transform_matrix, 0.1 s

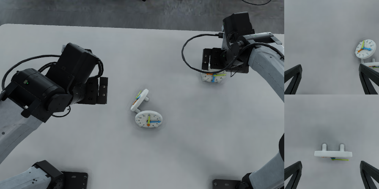R 404 -221 111, 31 1 -95, -3 -100 -2, 98. L 254 194 222, 45 1 -89, -1 -100 -2, 97. Camera 20 22 798, 36 2 -93, 5 -100 0
right matrix: 0.949 -0.035 0.314 0.404 -0.041 -0.999 0.012 -0.221 0.313 -0.024 -0.949 0.111; gripper: 0.098
left matrix: 0.891 -0.014 0.454 0.254 -0.021 -1.000 0.012 0.194 0.454 -0.020 -0.891 0.222; gripper: 0.097

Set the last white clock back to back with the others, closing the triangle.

right matrix: 0.949 -0.035 0.314 0.405 -0.041 -0.999 0.012 -0.221 0.313 -0.024 -0.949 0.111
left matrix: 0.887 -0.011 0.461 0.254 -0.017 -1.000 0.010 0.194 0.461 -0.017 -0.887 0.224; gripper: 0.098
